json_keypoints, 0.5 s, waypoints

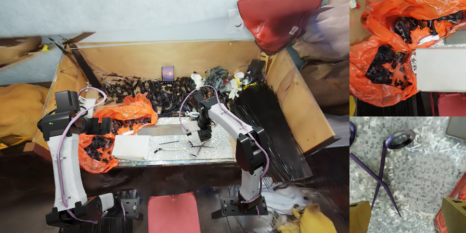R 333 -108 94, -4 9 -100, 96 28 -2, 61. L 269 338 310, 46 1 -89, -1 -100 -2, 94. Camera -88 29 972, 51 -1 -86, -2 -100 0
{"right": {"points": [337.6, -118.6, 213.9, 293.5, -119.6, 95.2, 371.5, -97.0, 93.8]}, "left": {"points": [214.1, 336.0, 416.0, 268.8, 280.4, 308.3, 269.8, 394.8, 310.7]}}

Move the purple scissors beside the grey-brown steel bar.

{"right": {"points": [289.8, -107.4, 209.6, 251.9, -127.4, 90.2, 324.9, -89.9, 89.0]}, "left": {"points": [214.0, 336.0, 416.1, 268.8, 280.5, 308.4, 269.8, 394.8, 310.8]}}
